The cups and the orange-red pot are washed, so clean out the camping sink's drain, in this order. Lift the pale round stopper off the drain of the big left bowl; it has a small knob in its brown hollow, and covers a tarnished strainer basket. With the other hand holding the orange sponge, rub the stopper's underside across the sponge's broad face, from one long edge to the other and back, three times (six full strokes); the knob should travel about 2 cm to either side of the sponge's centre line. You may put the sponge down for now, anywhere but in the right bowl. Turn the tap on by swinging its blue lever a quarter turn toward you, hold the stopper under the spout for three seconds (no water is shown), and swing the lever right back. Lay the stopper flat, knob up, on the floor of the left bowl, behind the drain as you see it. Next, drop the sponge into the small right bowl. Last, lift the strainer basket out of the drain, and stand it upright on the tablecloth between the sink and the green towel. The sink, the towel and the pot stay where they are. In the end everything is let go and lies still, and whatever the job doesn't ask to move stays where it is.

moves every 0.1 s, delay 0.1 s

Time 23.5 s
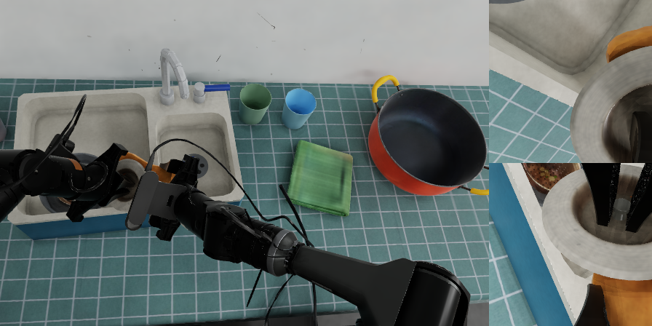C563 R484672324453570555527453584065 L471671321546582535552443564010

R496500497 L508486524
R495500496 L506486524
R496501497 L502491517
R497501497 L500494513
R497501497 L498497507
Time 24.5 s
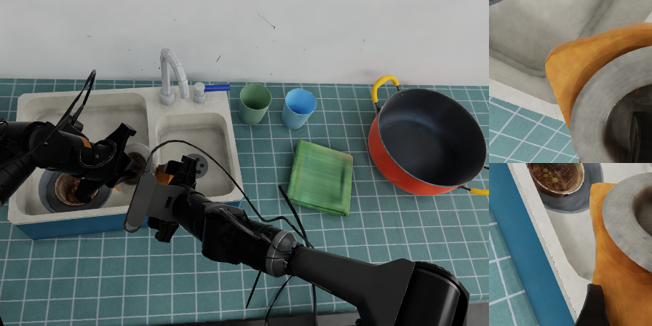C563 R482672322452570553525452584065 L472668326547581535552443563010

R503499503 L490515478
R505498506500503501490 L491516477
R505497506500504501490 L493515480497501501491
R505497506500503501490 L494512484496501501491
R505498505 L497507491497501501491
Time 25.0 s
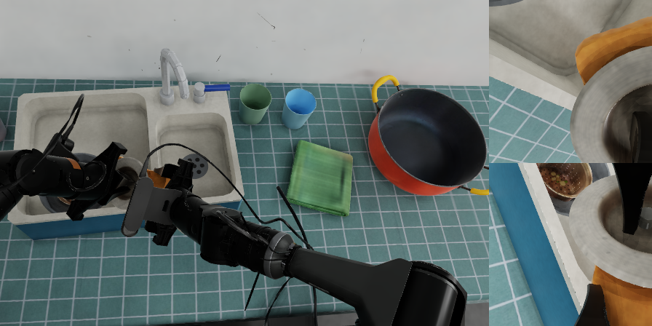C563 R481673322451570553524453585065 L470671320548579538551440562010

R504498504 L499503496497502501491
R503499502 L500500502
R502500501 L502497507
L505493515
R500502499 L507489520
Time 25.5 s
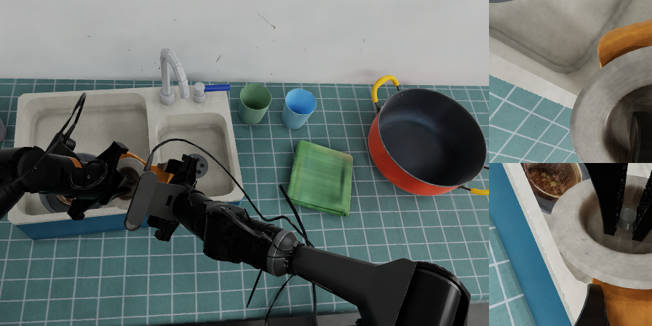C563 R483671324452569554527453584065 L471671321548580535551441562010

R499503497 L506488522
R497503495 L504488522
R497503495 L502492515
R498503496 L500494511
R498503496 L498497507
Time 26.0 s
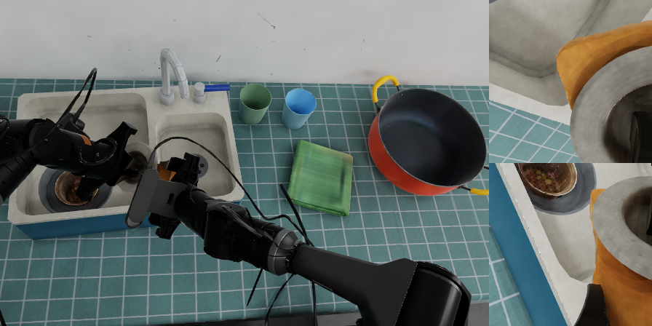C563 R483671324453569555528453584065 L474667328549581533552443564010

R498503497 L497499503502500500491
R498503497 L495502498
R499503498 L493505493
L491509486
L490512480
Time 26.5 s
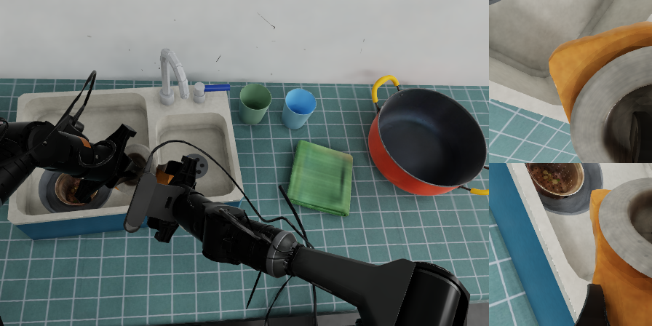C563 R482672322452569553525452584065 L473668326549580534552442563010

R502499504 L490513478
R503498505499503500490 L491514478
R503498505 L493511484
R503498504 L495508488
R503497504 L497504493
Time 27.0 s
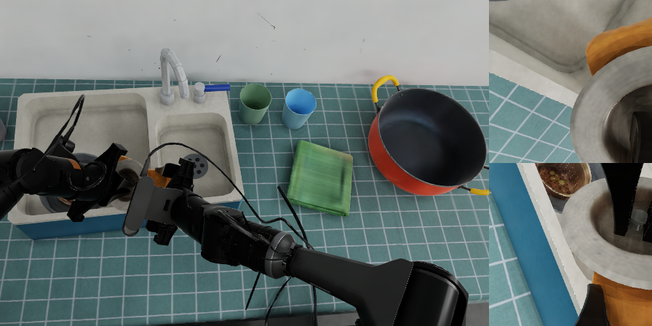C563 R482672322452570553524453585065 L470672320549580536551441563010

R503498504 L498503497
R502499503 L500499503
R501500502 L502496508
R501501500 L505492515498502500491
R500502498 L506488520
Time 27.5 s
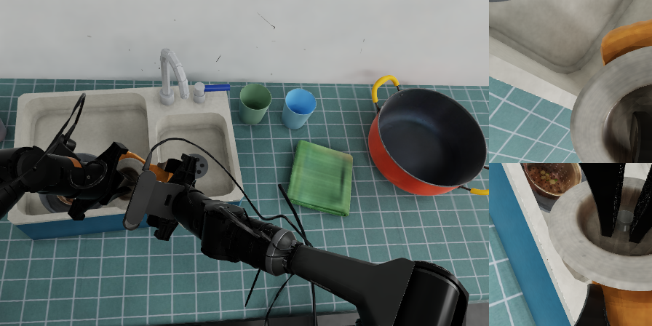C563 R483671324453570554526452584065 L471671321549580535551441562010

R499503496 L506487521
R497502495 L505487521
R497502495 L501491515
R498502496 L499494511
R498502496 L498494507
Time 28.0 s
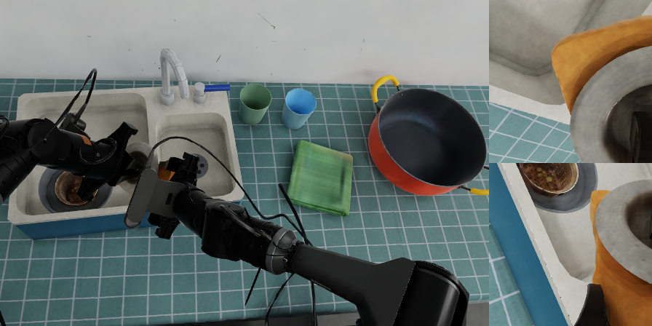C563 R483671324453570555527452584065 L474668328550580533551442563010

R498502497 L496494505
R499501497 L491481498
L485468491
L486471492
R506503504 L490480494
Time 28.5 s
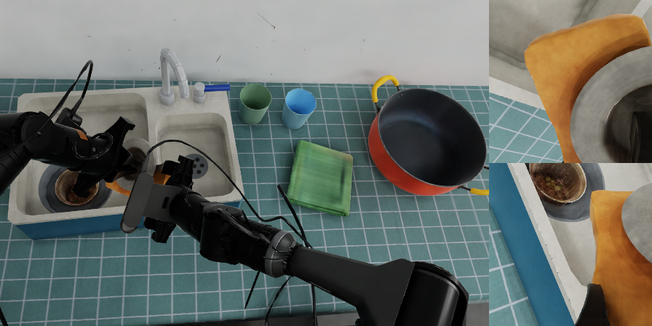C563 R481671322451569553525453585065 L473663327551580533551442563010

R507504504 L493491498
R506504504 L494495499
R506503504 L494495500
R505503503 L494495500
R504502502 L496495500
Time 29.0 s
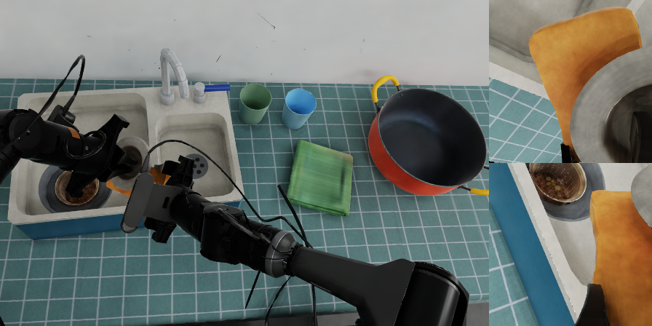C563 R481671322451569553525453585065 L472660326550580533551442563010

R502501501 L497497500
hold
hold
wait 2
R508499502498503501490
R517498505496505501490
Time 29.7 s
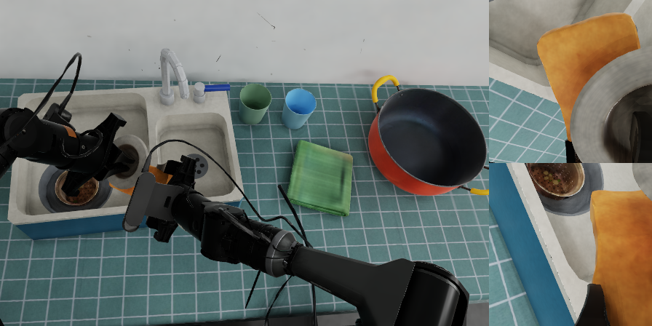C563 R482671323452570554526453584065 L471659326550580533552442563010

R530496508492509501490
R538495509490512500490
R535495507490511500490
R536496508490512501490 L501501503503503500491
R537495510491513502490 L502502506506506500491
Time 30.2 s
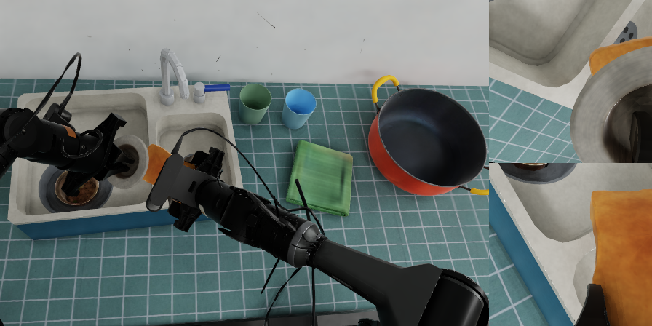C563 R495670327460576552538462585065 L471659326550580533552442563010

R536495511491512503490 L503503507508508500491
R537496512492513504490 L505504510510509499491
R537496514492513504490 L506507511511510499491
R535497514493513505490 L506507512511510499491
R536497516493513505490 L506508512511510499491
